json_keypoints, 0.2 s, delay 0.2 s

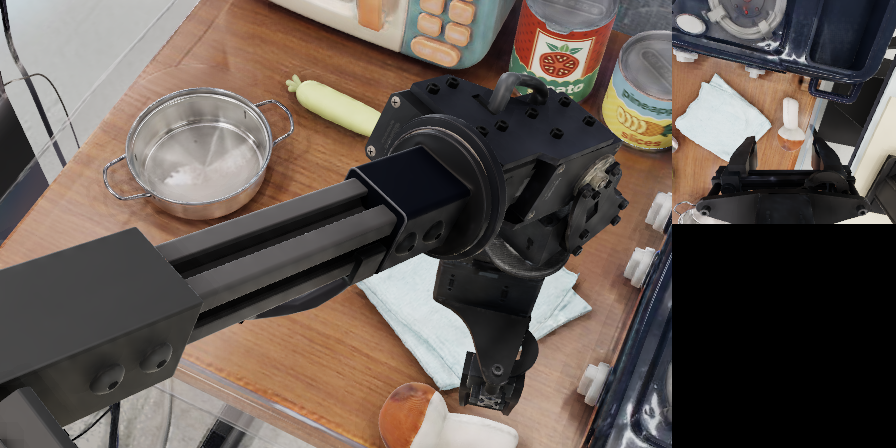R 240 -88 120, -2 1 -100, -97 -26 2, 55. Camera -6 -129 597, 47 26 -84, 48 -88 0
{"arm": {"points": [243.2, -89.3, 240.0, 276.6, -78.0, 119.3, 203.7, -97.4, 120.8]}}

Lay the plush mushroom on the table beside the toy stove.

{"done": true}
